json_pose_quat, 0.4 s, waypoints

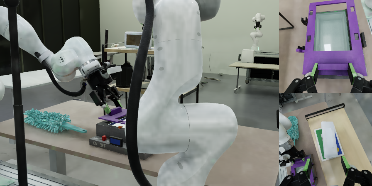R 586 -12 460, 13 54 -83, 97 -25 -1, 76. L 363 19 117, -5 -61 -79, -100 7 1, 71. Camera -639 -652 458, 85 47 -22, 49 -87 0
{"right": {"position": [0.586, -0.012, 0.460], "rotation": [0.181, -0.758, -0.584, -0.227], "gripper": 0.076}, "left": {"position": [0.363, 0.019, 0.117], "rotation": [0.241, 0.647, -0.689, 0.220], "gripper": 0.071}}

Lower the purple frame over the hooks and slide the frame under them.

{"right": {"position": [0.595, 0.004, 0.459], "rotation": [0.182, -0.753, -0.591, -0.226]}, "left": {"position": [0.365, 0.020, 0.116], "rotation": [0.238, 0.647, -0.690, 0.222], "gripper": 0.031}}
